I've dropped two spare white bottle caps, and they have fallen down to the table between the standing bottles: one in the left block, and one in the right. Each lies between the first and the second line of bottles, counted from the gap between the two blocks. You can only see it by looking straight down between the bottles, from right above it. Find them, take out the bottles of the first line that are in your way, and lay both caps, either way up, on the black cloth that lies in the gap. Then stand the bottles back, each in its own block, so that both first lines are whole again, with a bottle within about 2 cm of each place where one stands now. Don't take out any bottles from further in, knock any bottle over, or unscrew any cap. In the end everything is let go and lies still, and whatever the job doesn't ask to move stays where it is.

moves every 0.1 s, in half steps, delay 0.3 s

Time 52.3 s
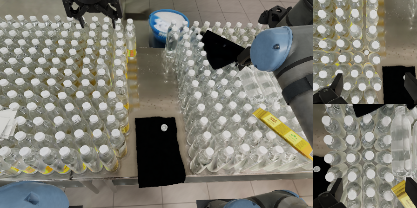C556 R588617368499597523600500506088 L460596385499597523600500506087

L525704557
L524694537
L519660519
L514606509
L506548502
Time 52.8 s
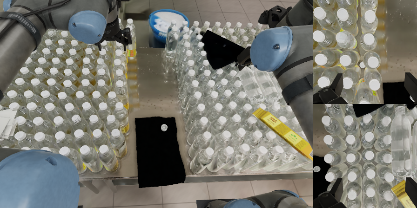C556 R588617368499597523600500506088 L465634400499597524600500506087

L502514500
hold
hold
hold
hold
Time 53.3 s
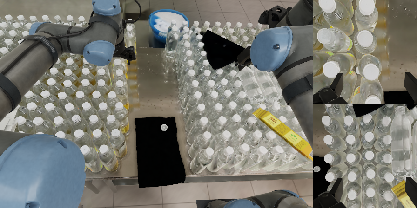C556 R588617368499597523600500506088 L467652401499597523600500506087

L500514500498502500460
L500524500498502500460
L500532500500502500460
L500532498500500500474
L500534498500500500489
L500522500
L500522500
